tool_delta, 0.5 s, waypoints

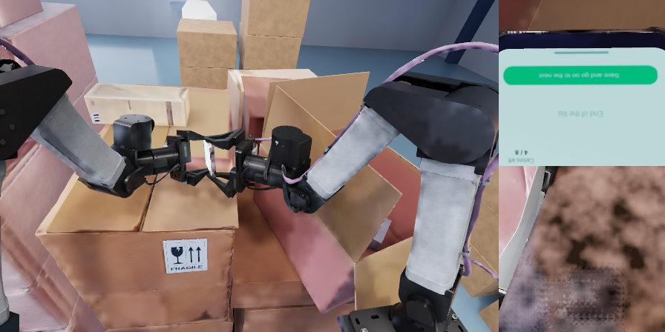R -55 367 461, -92 11 38, 6 99 -14, 88. L -71 398 516, 79 21 57, -11 -87 48, 75. Camera 520, 5 64 77, 100 -8 0

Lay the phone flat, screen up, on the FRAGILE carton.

R501501499495500506501 L499501500500500500488
